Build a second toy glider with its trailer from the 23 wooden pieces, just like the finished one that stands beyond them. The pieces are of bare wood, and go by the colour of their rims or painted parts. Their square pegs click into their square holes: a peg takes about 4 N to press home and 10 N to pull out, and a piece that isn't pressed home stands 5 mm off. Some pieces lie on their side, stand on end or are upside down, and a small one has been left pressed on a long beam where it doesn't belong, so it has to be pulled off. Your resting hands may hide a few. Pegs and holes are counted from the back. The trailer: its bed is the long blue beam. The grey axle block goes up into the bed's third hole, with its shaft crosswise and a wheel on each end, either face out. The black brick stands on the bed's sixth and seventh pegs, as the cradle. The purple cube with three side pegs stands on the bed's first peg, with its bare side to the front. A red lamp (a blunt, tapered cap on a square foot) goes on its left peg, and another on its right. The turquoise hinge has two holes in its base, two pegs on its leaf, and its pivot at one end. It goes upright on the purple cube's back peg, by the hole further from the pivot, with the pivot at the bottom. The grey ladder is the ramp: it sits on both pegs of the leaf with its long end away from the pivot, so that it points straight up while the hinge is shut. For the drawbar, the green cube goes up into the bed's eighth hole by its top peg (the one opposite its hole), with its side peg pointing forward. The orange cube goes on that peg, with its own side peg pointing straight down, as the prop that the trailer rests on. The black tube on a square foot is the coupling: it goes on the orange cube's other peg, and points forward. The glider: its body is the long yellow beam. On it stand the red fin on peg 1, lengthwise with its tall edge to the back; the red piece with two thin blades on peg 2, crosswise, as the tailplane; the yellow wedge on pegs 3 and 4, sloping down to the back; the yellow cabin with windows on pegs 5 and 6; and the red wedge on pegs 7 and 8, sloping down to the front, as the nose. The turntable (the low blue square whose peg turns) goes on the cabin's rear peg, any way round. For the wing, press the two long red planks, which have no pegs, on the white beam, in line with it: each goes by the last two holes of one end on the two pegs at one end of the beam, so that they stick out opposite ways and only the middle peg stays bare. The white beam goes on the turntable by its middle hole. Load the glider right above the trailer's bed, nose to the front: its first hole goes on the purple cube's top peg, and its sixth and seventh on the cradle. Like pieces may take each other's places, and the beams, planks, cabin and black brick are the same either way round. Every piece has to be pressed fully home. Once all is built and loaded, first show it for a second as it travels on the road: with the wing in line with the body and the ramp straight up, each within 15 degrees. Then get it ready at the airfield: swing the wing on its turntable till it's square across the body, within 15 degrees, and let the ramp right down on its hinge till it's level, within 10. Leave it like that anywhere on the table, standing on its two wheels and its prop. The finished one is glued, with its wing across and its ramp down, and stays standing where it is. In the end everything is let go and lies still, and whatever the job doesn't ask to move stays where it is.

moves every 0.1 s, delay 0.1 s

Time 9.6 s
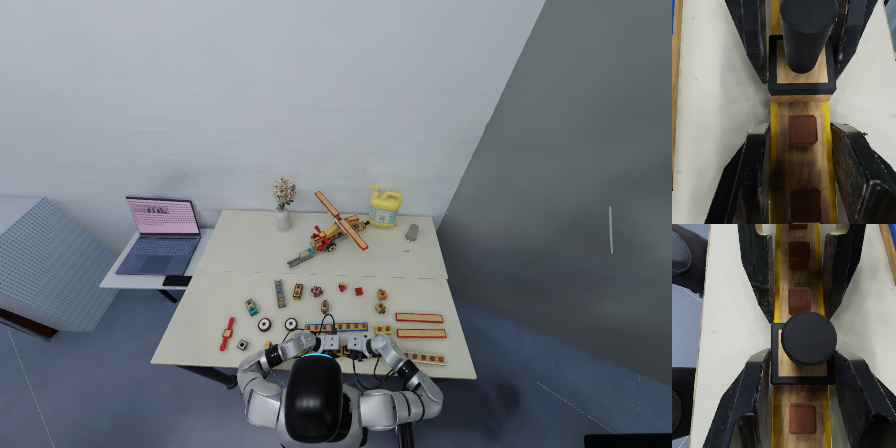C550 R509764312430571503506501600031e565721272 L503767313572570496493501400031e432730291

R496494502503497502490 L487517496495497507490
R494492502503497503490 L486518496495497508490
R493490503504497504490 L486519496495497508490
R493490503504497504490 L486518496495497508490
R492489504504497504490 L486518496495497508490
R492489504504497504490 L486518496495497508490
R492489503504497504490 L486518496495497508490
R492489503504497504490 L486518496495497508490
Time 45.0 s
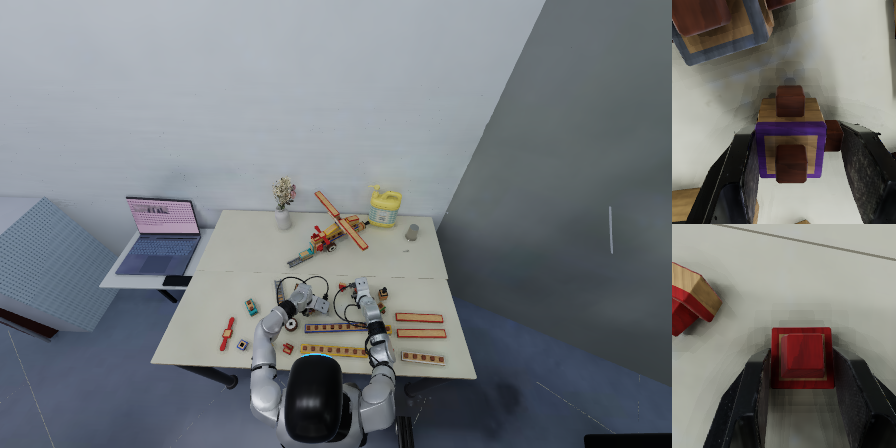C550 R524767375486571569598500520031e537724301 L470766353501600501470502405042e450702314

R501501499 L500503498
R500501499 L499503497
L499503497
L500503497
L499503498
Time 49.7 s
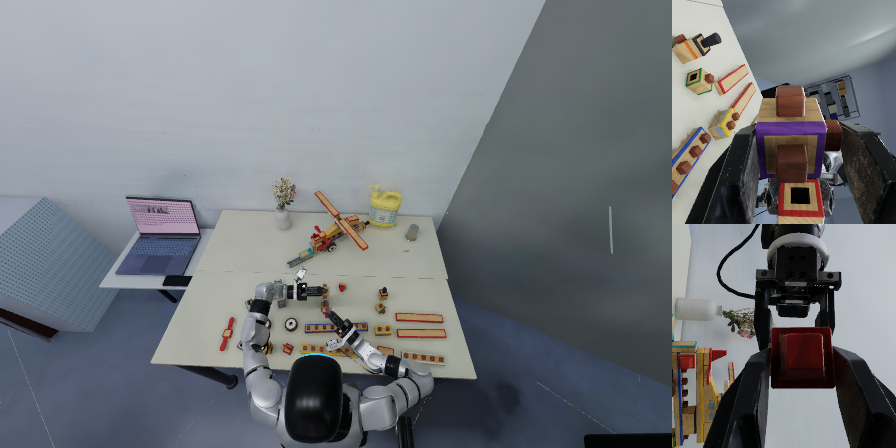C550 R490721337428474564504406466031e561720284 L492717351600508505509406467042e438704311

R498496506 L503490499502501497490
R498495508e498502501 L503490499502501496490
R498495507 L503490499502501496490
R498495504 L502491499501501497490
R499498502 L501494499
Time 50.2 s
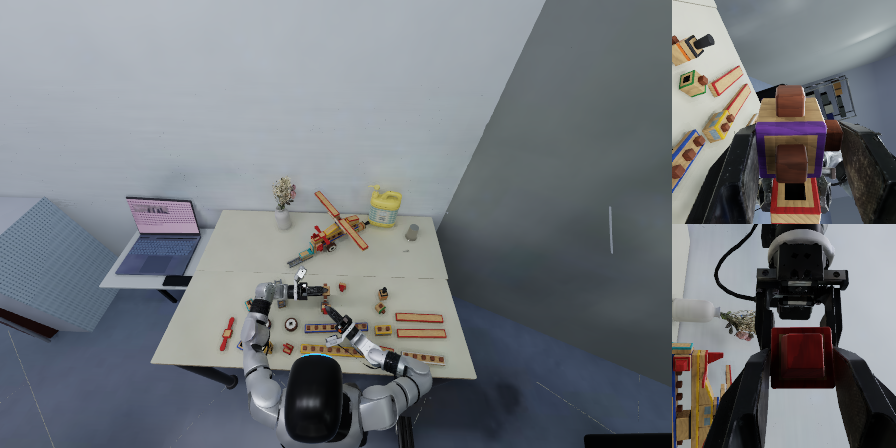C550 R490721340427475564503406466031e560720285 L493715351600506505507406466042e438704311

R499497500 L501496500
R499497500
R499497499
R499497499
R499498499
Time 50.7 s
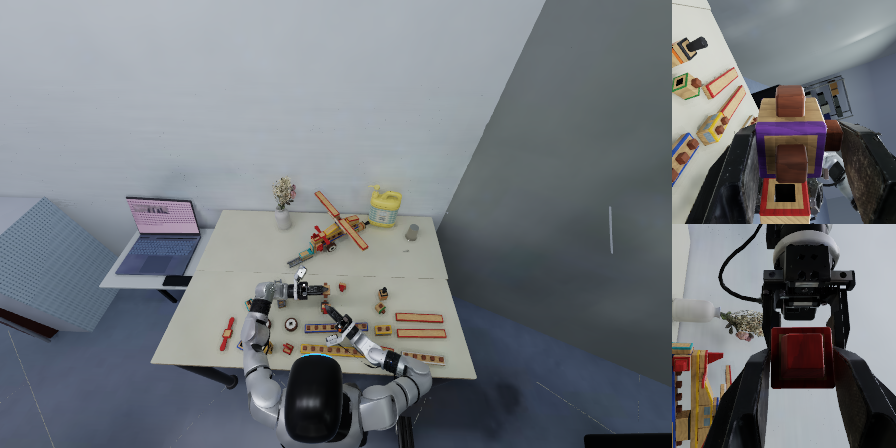C550 R490720340427474564503406466031e560720285 L493714351600504504506406466042e438703311

hold
hold
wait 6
R500499504500501501490
R500497507
R500497509500502501490
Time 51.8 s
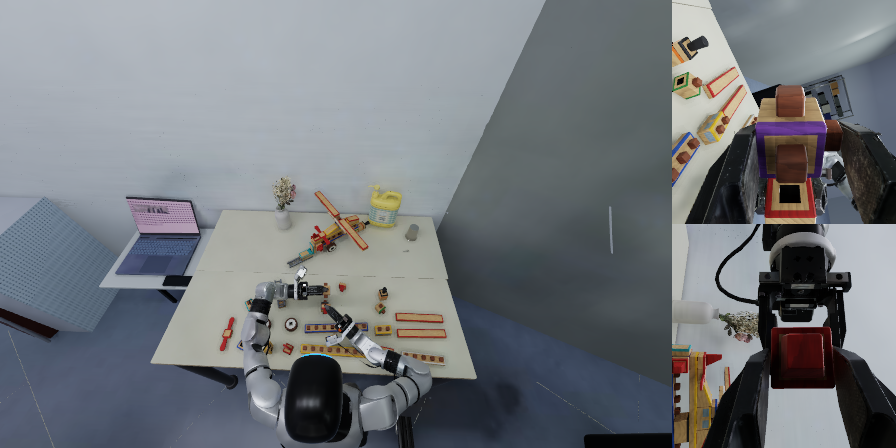C550 R489720340427474564504406466031e560720285 L493714351600505504506406466042e438703311

R500496509
R499496509501502501490
R500496508
R499497506
R500497505
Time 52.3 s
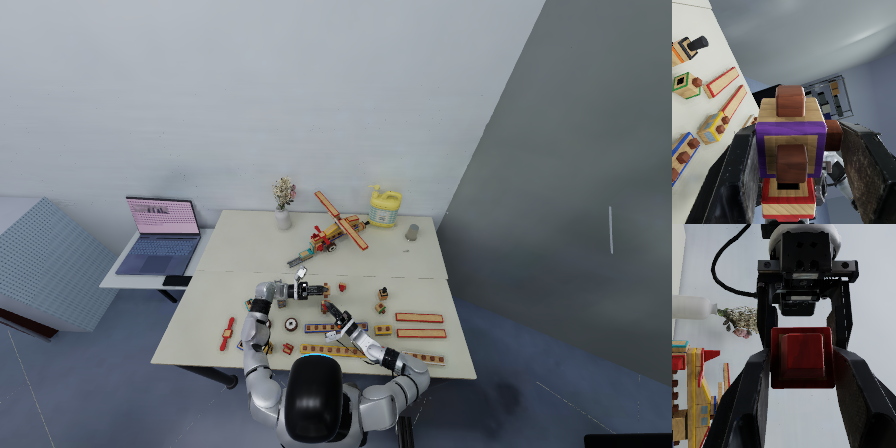C550 R490719343429473565504406466031e559720287 L493714351600505504506406466042e438703311

R500497503
R499497502
R499497502
R500498502
R500498501
hold
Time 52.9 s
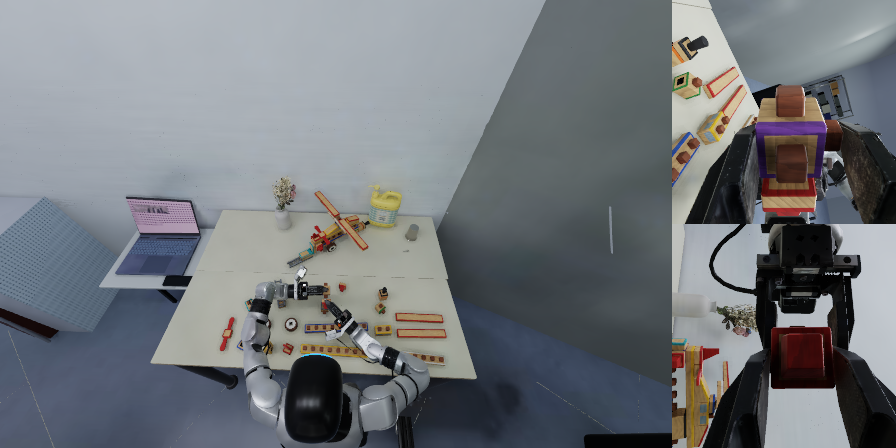C550 R490718344429473565504406466031e559720287 L493714351600505504506406466042e438703311

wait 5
R499500501
R499499502499500501490
R500500503
R500500503
R499500502
R499499503
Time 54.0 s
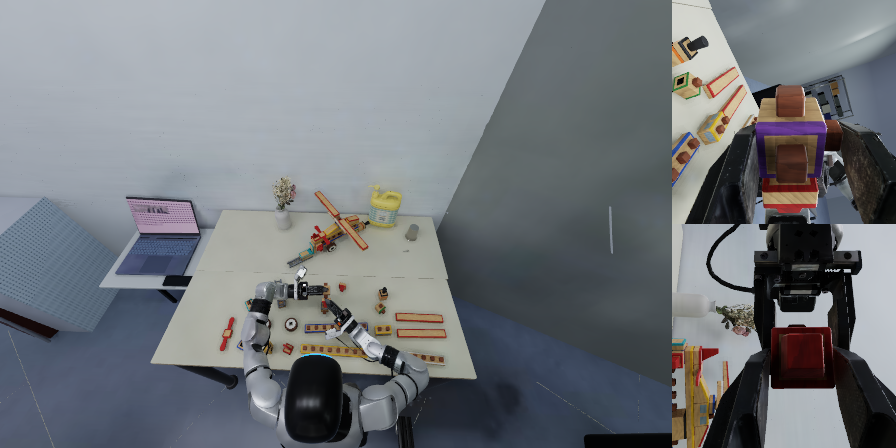C550 R489718345429473565505406466031e558720288 L493714351600505504506406466042e438703311

R500499503
R501499504
R502499505501501500490 L500502498
R503498506 L501504497499501501490
R503497506501502500490 L501503497
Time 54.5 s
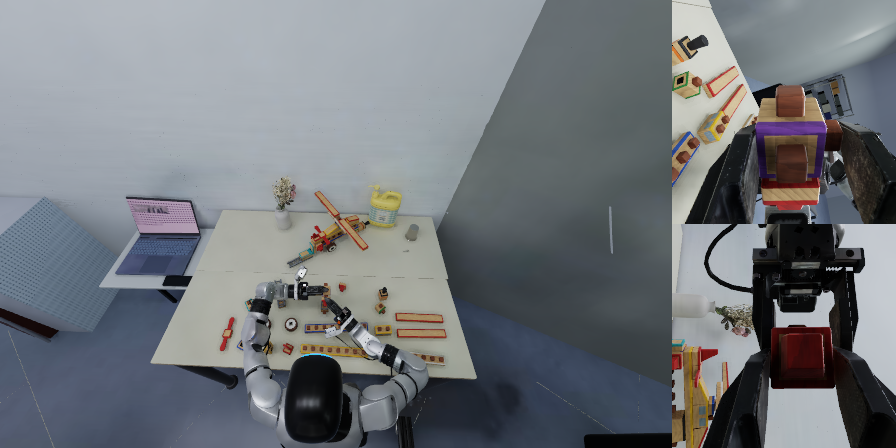C550 R489718346429473565505406466031e558719288 L493715351600505504506406465042e438703311

R503495507 L500503497498501500490
R505494509502503500490 L501505496497502501490
R506493510502504501490 L502506494496502501490
R506493510502504501490 L502508494496502502490
R506493511502504501490 L502507494497502501490
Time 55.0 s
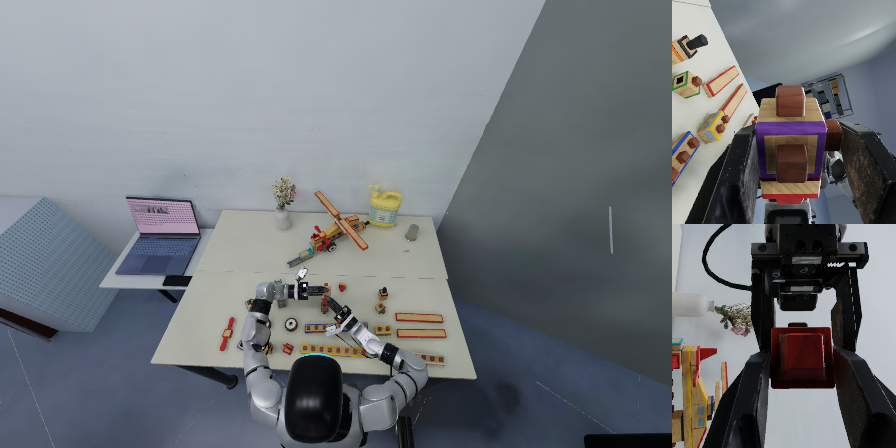C550 R489717347429473565505406466031e558719289 L493714351600505504506406465042e438703311

R507492512502504501490 L502508494496503501490
R507491513502505501490 L502508493496503501490
R508491514502505500490 L502509492495503502490
R500500500500500500490 L500500500500500500490
R500500500 L500500500
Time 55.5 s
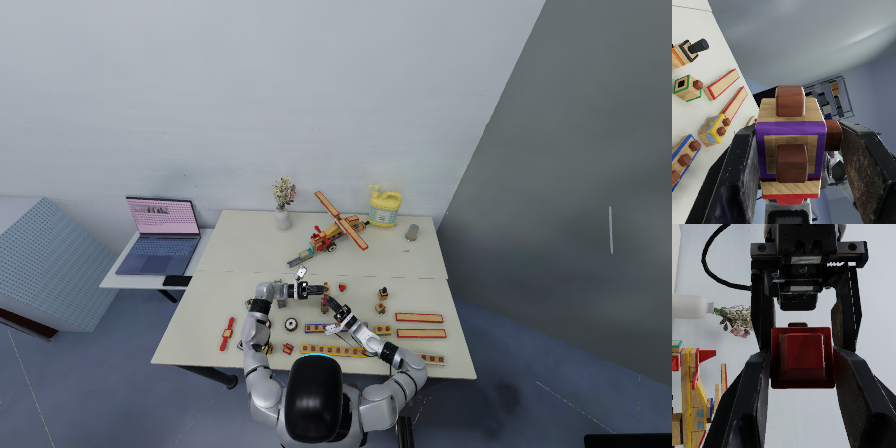C550 R489717348428473564506406466031e557719290 L493714352600504505506407465042e438703311

hold
L500502499
L501502498
R501500501500501500521 L501502498
R501499501500501500521 L501501498
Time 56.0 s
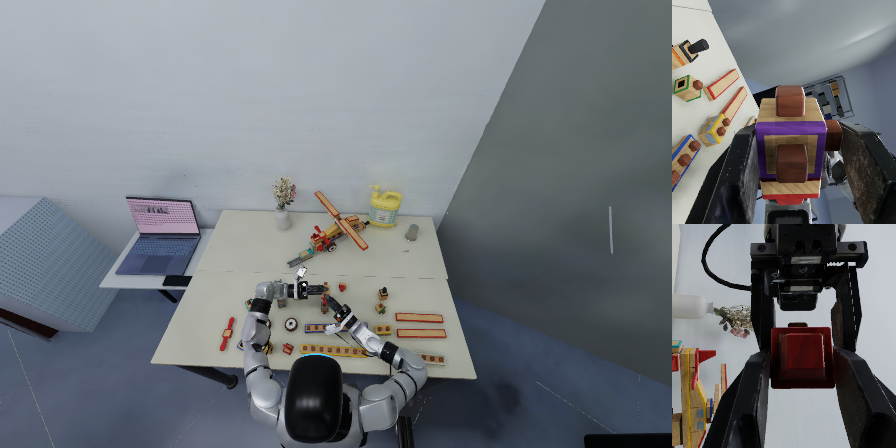C550 R489717348429472564506406466033e557719290 L493714351600505504506406465042e438703311

R501500501500500500518 L500501499
R499500499
L499499501
L499499502
hold
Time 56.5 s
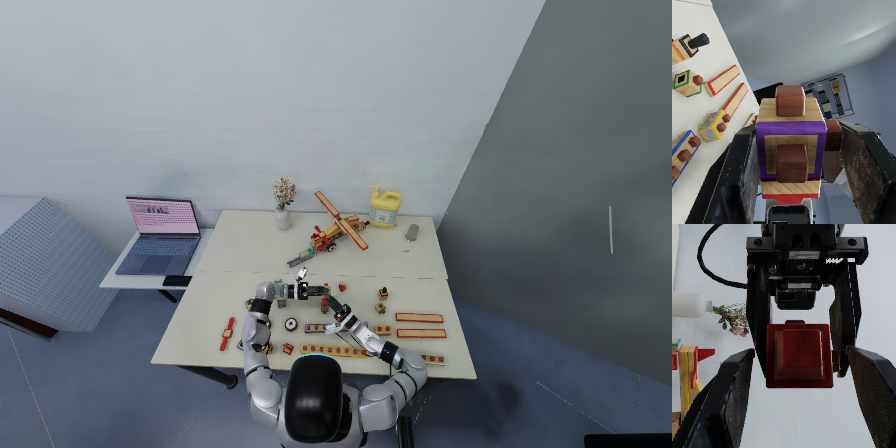C550 R489717348429472565506406466051e558719289 L493714351600505504506406466042e438703311

R506503496
R511505491
R516507485
R516507482
R512508492496502506500 L501490500
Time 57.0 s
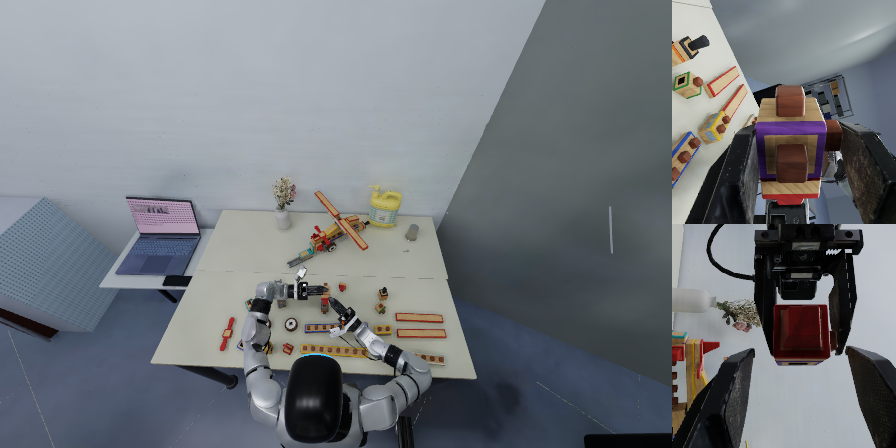C550 R495719344430473566505406467051e560719286 L493715351600505504506406466042e438702311

R506510502492505512500 L500480501
R503512510488508516500 L500471500
R506515514487510516500 L498469500
R506516513486510516500 L498480499
R505516513486509516500 L498490499
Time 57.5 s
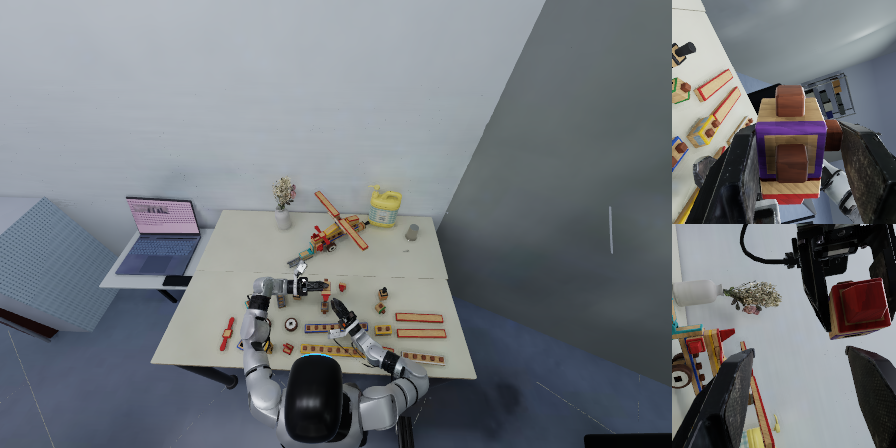C550 R496723347443469576523405478051e557724284 L493705351600506504507407465042e439699312

R505516513486509516500 L498497500
R505516513486509516500 L498497500
R505517512486509516500 L498498500
R505517511486509516500 L499498500
R505517511486509516500 L499498500
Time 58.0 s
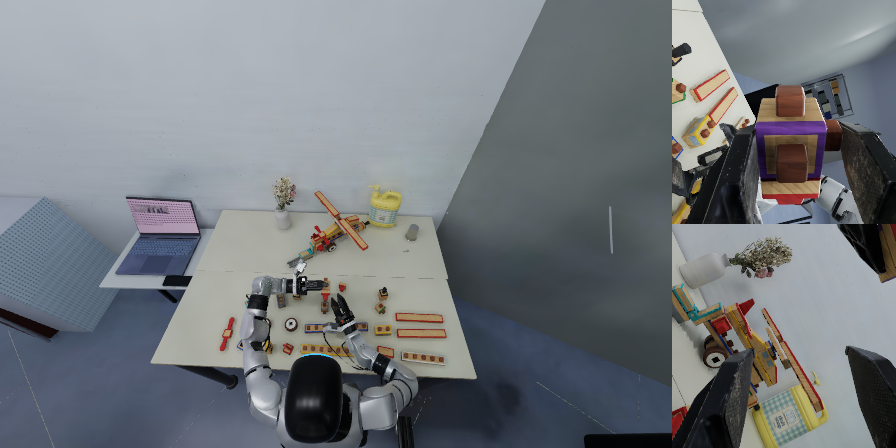C550 R499729353462472588545411491051e550731283 L493705351600505504506406466042e439698312

R504517511486509516500
R504517511486509516500
R503517511486509516500
R503518510486509516500
R503518510486509515500
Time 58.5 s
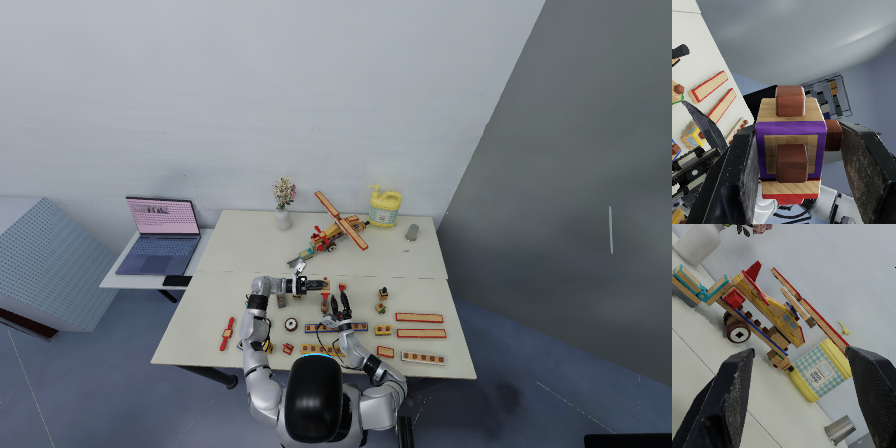C550 R501735359481482597565424499051e543735283 L493704351600505504506406466042e438698312

R503518510486508515500
R502518510486508516500
R501517509486508516500
R500516509487508516500
R500515510487508516500
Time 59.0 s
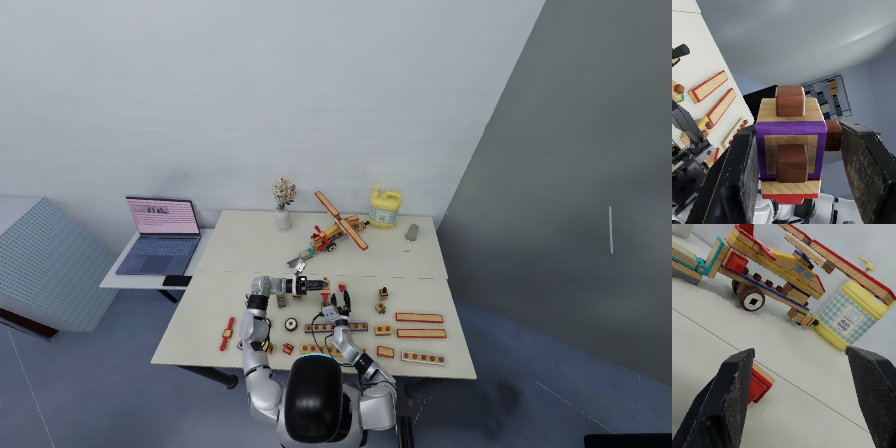C550 R503742364498499600582443501051e535738283 L493704351600505504506406466042e438698312

R499515510487508516500
R499515510487507516500
R499515509487507516500
R498515509487507516500
R496515509487507516500
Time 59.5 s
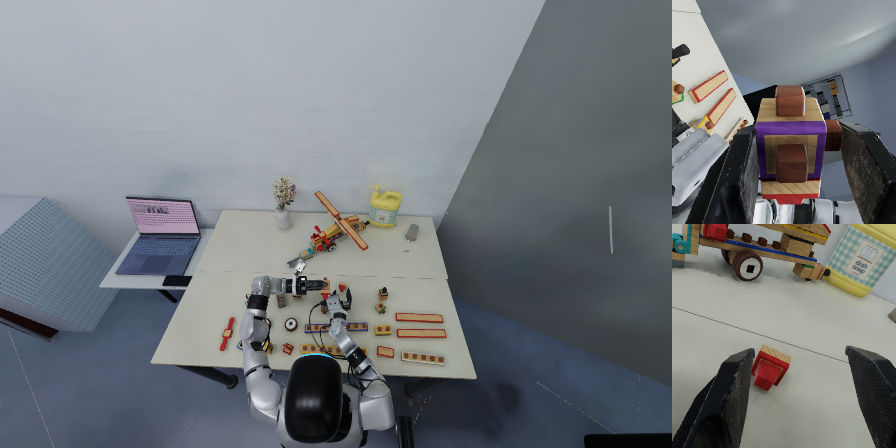C550 R506748369510518598594466496051e527737286 L493704351600505504506406466042e438698312

R496515510487507516500
R497515509487507516500
R496510505491503510500
R495509504492503509500
R493507505493502509500
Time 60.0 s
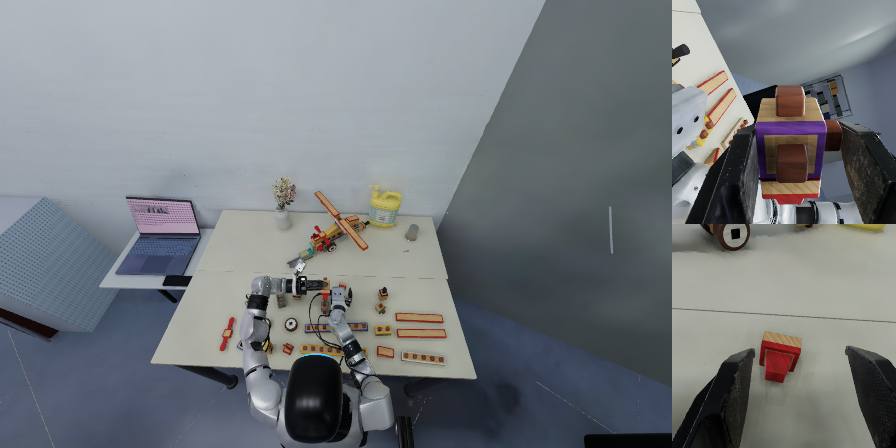C550 R508754373516536592598485488051e522735290 L493704351600505504506406466042e438698312

R492507505493502510500
R492505502495501506500
R491504502496500505500
R490503503496500506500
R492503504495501507500
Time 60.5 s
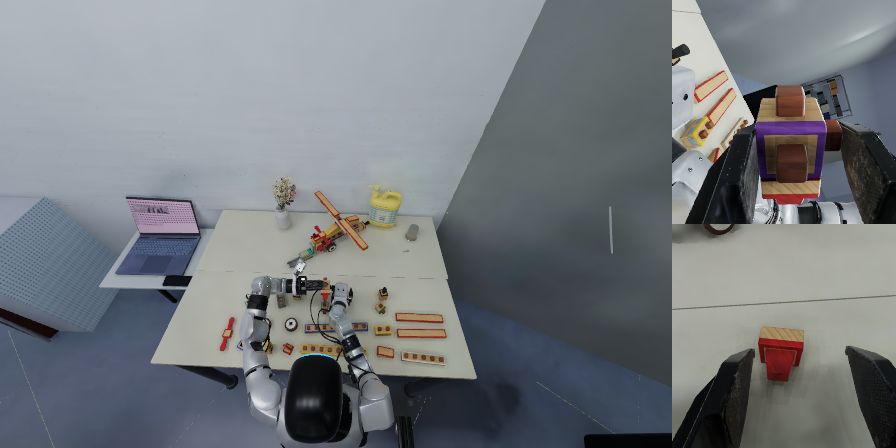C550 R509757375517546587598496483051e520733293 L493704351600505504506406466042e438698312

R491503505495501508500
R491502503497500505500
R491500501
R490497500
R489494501502497500500
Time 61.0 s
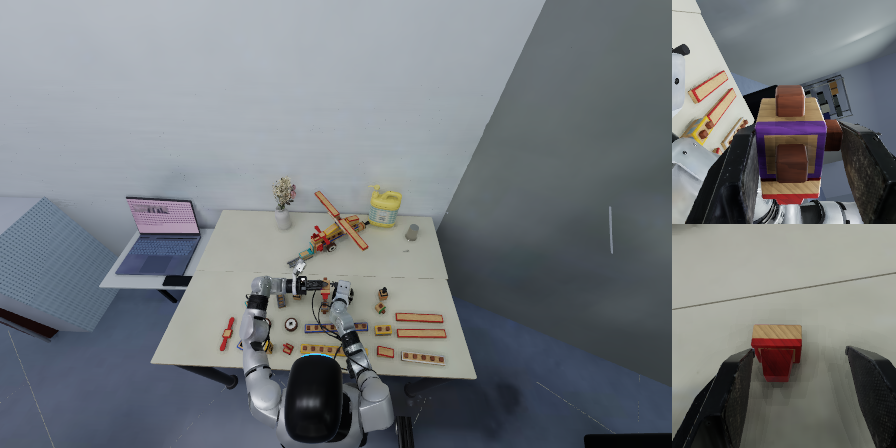C550 R509760376517552583598502478051e519731295 L493704351600505504506406466042e438698312

R489494501502497499500
R489494501502497499500
R491495500502497499500
R495497500
R497498500
